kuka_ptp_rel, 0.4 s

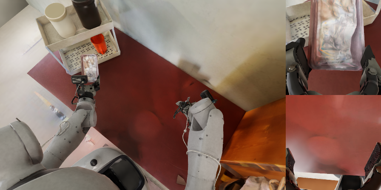R joints -31 -96 44 -52 -47 44 78, 499 53 154, 11 22 -97, -7 -97 -23, 119. L joints 112 -98 -111 -99 74 27 10, 265 525 121, 58 78 -25, 80 -60 -3, 85. Camera 232 51 966, 20 24 -95, 76 -65 0

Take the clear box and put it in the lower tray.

R: PTP_REL {A1 0.22, A2 0.31, A3 -0.55, A4 -0.17, A5 0.85, A6 0.24, A7 -0.08}
R: GRIP(120.2)
L: PTP_REL {A1 -5.24, A2 0.59, A3 -5.70, A4 5.15, A5 -3.45, A6 1.54, A7 3.41}
L: GRIP(44.6)
